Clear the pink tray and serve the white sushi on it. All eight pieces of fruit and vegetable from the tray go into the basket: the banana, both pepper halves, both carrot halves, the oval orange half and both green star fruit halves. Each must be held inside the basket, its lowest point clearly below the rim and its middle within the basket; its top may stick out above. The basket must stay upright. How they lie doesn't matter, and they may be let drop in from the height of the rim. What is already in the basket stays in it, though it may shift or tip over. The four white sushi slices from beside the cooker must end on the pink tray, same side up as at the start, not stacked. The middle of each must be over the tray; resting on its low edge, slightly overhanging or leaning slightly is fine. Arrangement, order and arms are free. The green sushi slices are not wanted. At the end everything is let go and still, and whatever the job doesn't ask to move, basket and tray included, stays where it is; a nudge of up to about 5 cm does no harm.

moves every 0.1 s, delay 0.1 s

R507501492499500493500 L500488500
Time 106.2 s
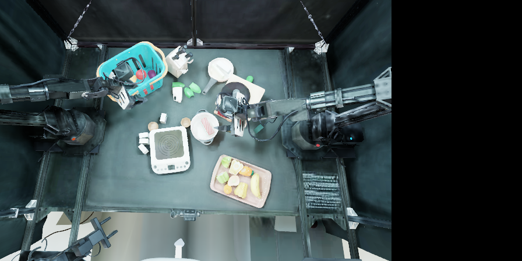C574 R519691319428568511490506401063 L449694346562573530447511584063

R514502484498501485500 L500476500
R515499478497501483500 L503460501
R513494476497501485500 L504452501501501499500
R509492482497501489500 L504456500
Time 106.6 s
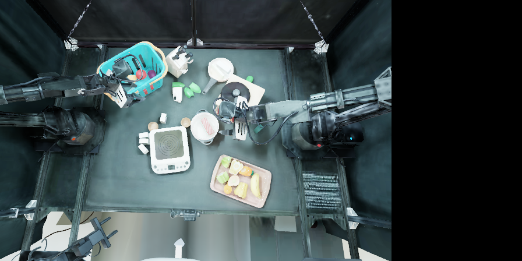C574 R524694315442581511490507401063 L448688345560575529446511584063

R513493477497502491500 L500464490501506501500
R517494472496503492500 L495469481501511504500
R518494470496502493500 L494473478501512505500
R519494470496502490500 L492480473501514506500
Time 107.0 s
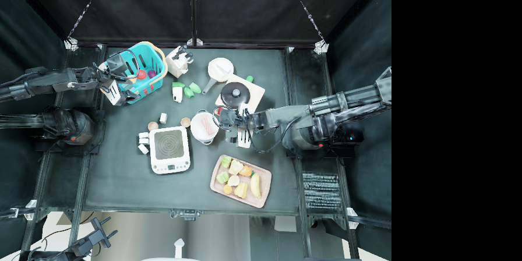C574 R531695307455589510488505401063 L446678342557578525452508588063

R520495470495503486500 L489488469501516508500
R520495468495503484494 L488493466501518509500
R521497468495502482494 L488496467501518509500
R522499467495502481495 L488498469501519509500
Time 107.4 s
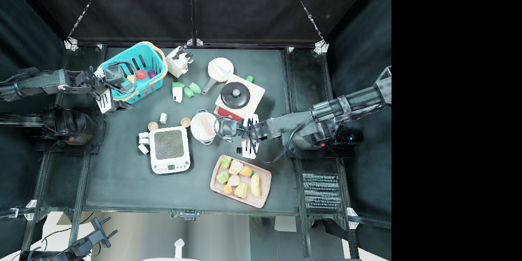C574 R539695297473596507486503401059 L440677331551585514469503595063

R523499467495503481500 L488500470501519510500
R524499465496503482500 L488501470501518510500
R524499464496502484500 L489502469501518510500
R515498475497501490500 L494499479501512506500
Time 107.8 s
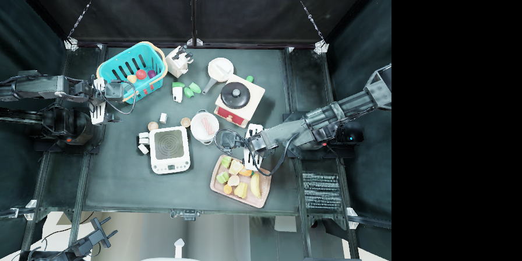C574 R548697286496600503484502401056 L435680320540591504491500600063

R506497486498501496500 L494499480500511505500
R499496495 L494500481500510505500
R498496497 L493501479500511506500
R497496498 L496500484500508504500
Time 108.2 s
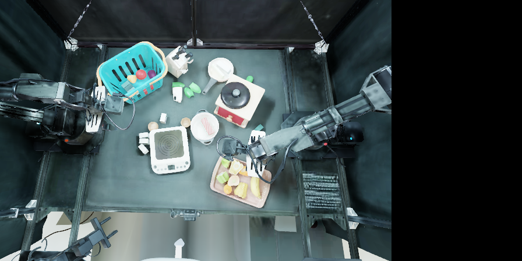C574 R552697282503600501483502401056 L431682313532595499505499600063

R497496498 L498499487500506502500
R497496498 L498499488500504502500
R497497498 L498499489500504502500
R499498499 L498499490500503502500
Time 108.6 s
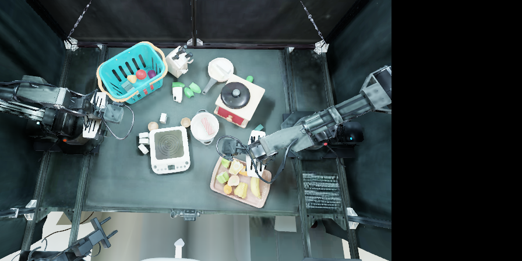C574 R551697282503600501483501401056 L429683308528596497513500599063

L499498491500502501500
L499499491500503501500
L499499491500503501500
L499499493
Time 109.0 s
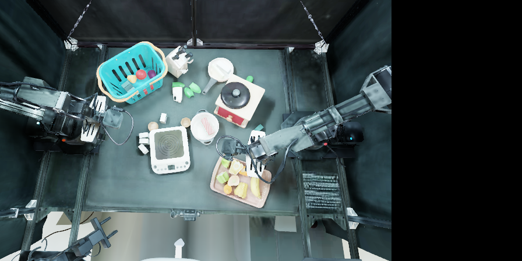C574 R551697282502600501483501402056 L428684305525597496516500599063

L500499496
L501498498
L501498499
L501498498
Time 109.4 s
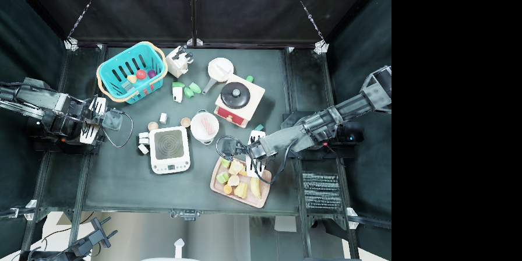C574 R551696282502600501483501402056 L427684304525597496517500598063

L501498498
L502498499
L502499500
L501498500
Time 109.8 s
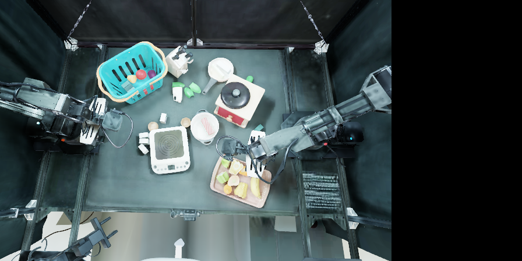C574 R551696282502600501483501402056 L427684304524597496517500599063

L502498499
L502498499
L502498499
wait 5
R501504486
R502509472
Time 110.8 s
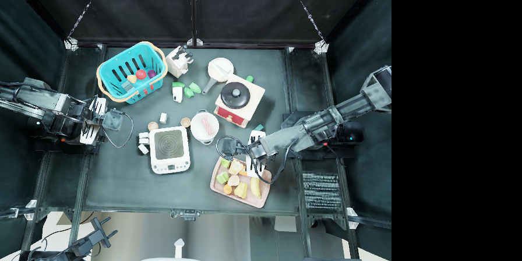C574 R551696281502600501482501402056 L428683304525597496517500599063

R502510475
R502520484
R500528493
R502529495
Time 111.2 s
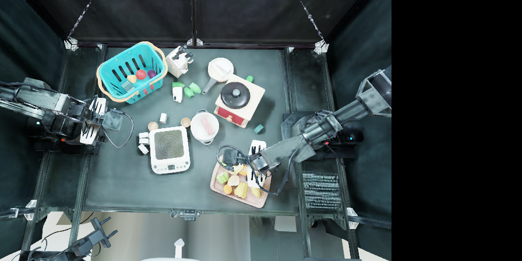C574 R551700274500600500483500402056 L428683304525597496517500599063

R504528499
R504525500
R504524503
R505520503
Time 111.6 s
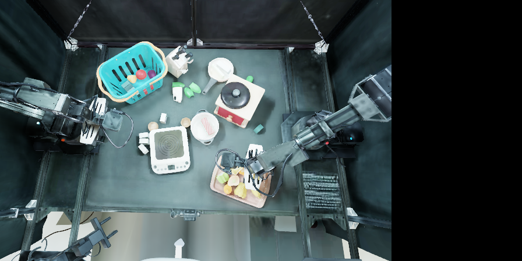C574 R550707272500600500483500402056 L428683304525597496517500599063

R505518503
R505516503
R506515503
R505514503
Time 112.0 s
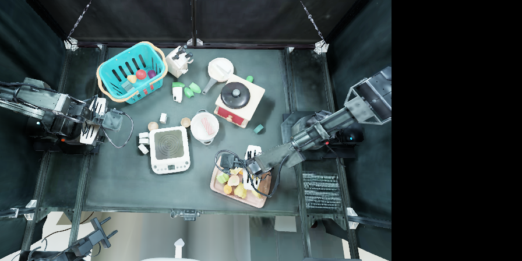C574 R550711272500600500483500402056 L428683304525597496517500599063

R506515503
R506513503
R506510503
R506508503
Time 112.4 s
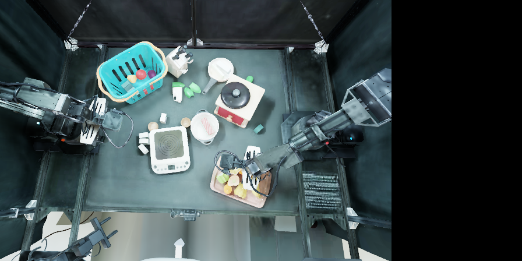C574 R550713272500600500483500402056 L428683304525597496517500599063

R506507503
R506506503
R505505503501500499460
R503503502500500499460
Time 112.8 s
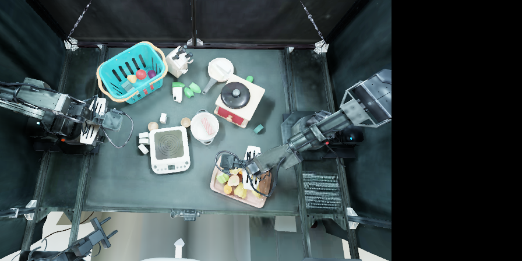C574 R551715273501600500483501402050 L428683304525597496517500599063

R501501500500500500460
R501501500500500500466
R500501501500500500467
R500500501500500500467
